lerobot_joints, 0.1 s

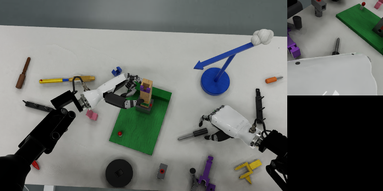R joints 45 -44 12 78 -94 -11 24, 375 -169 27, -27 71 -65, 85 49 18, 33, tips -42 127 185, -42 178 195, -48 131 147, -67 136 137, -87 143 129. L joints -48 14 -19 -41 45 -16 -38, 449 22 139, -27 -95 13, 96 -27 0, 26, tips 17 111 196, 17 171 199, 28 130 154, 49 134 148, 71 139 144. Camera 195 9 956, 30 2 -96, 6 -100 0
{"right_j1.pos": 44.8, "right_j2.pos": -44.4, "right_j3.pos": 11.8, "right_j4.pos": 78.0, "right_j5.pos": -94.0, "right_j6.pos": -10.7, "right_j7.pos": 23.8, "right_grip.pos": 34, "right_thumb_x.pos": -42.2, "right_thumb_y.pos": 126.8, "right_thumb_z.pos": 184.6, "right_index_x.pos": -42.0, "right_index_y.pos": 178.1, "right_index_z.pos": 195.4, "right_middle_x.pos": -47.6, "right_middle_y.pos": 131.2, "right_middle_z.pos": 147.2, "right_ring_x.pos": -67.4, "right_ring_y.pos": 135.6, "right_ring_z.pos": 137.1, "right_little_x.pos": -87.3, "right_little_y.pos": 143.1, "right_little_z.pos": 129.5, "left_j1.pos": -48.4, "left_j2.pos": 14.2, "left_j3.pos": -19.3, "left_j4.pos": -40.7, "left_j5.pos": 45.4, "left_j6.pos": -16.5, "left_j7.pos": -37.7, "left_grip.pos": 25, "left_thumb_x.pos": 17.3, "left_thumb_y.pos": 110.5, "left_thumb_z.pos": 195.8, "left_index_x.pos": 16.5, "left_index_y.pos": 171.4, "left_index_z.pos": 199.4, "left_middle_x.pos": 27.6, "left_middle_y.pos": 129.6, "left_middle_z.pos": 153.9, "left_ring_x.pos": 49.1, "left_ring_y.pos": 133.6, "left_ring_z.pos": 148.4, "left_little_x.pos": 70.7, "left_little_y.pos": 138.8, "left_little_z.pos": 144.4}

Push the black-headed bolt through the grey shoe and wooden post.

{"right_j1.pos": 44.2, "right_j2.pos": -42.7, "right_j3.pos": 11.4, "right_j4.pos": 76.5, "right_j5.pos": -94.6, "right_j6.pos": -11.5, "right_j7.pos": 23.7, "right_grip.pos": 32, "right_thumb_x.pos": -42.2, "right_thumb_y.pos": 126.8, "right_thumb_z.pos": 184.6, "right_index_x.pos": -41.9, "right_index_y.pos": 178.1, "right_index_z.pos": 195.4, "right_middle_x.pos": -47.6, "right_middle_y.pos": 131.2, "right_middle_z.pos": 147.2, "right_ring_x.pos": -67.4, "right_ring_y.pos": 135.6, "right_ring_z.pos": 137.1, "right_little_x.pos": -87.3, "right_little_y.pos": 143.1, "right_little_z.pos": 129.5, "left_j1.pos": -48.4, "left_j2.pos": 14.2, "left_j3.pos": -19.3, "left_j4.pos": -40.7, "left_j5.pos": 45.4, "left_j6.pos": -16.5, "left_j7.pos": -37.7, "left_grip.pos": 0, "left_thumb_x.pos": 17.3, "left_thumb_y.pos": 110.5, "left_thumb_z.pos": 195.8, "left_index_x.pos": 16.5, "left_index_y.pos": 171.1, "left_index_z.pos": 199.4, "left_middle_x.pos": 27.6, "left_middle_y.pos": 129.6, "left_middle_z.pos": 153.9, "left_ring_x.pos": 49.1, "left_ring_y.pos": 133.6, "left_ring_z.pos": 148.4, "left_little_x.pos": 70.7, "left_little_y.pos": 138.8, "left_little_z.pos": 144.4}
